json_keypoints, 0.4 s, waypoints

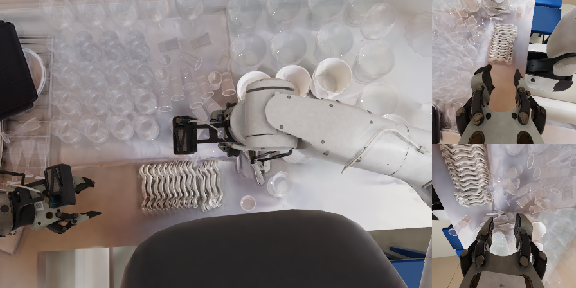R 380 -13 136, 13 28 -95, 99 -2 13, 46. L 255 249 166, 14 -75 -64, -98 -19 0, 44. Camera 187 12 954, 20 -1 -98, -6 -100 0
{"right": {"points": [363.8, -46.8, 249.7, 347.1, -12.6, 131.2, 412.7, -14.2, 140.0]}, "left": {"points": [238.7, 339.1, 243.2, 224.2, 242.7, 166.3, 286.7, 254.5, 166.0]}}

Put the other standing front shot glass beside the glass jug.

{"right": {"points": [372.1, 0.7, 213.9, 362.8, 17.9, 91.0, 421.4, 44.0, 108.1]}, "left": {"points": [238.8, 339.1, 243.2, 224.2, 242.7, 166.3, 286.8, 254.5, 166.0]}}
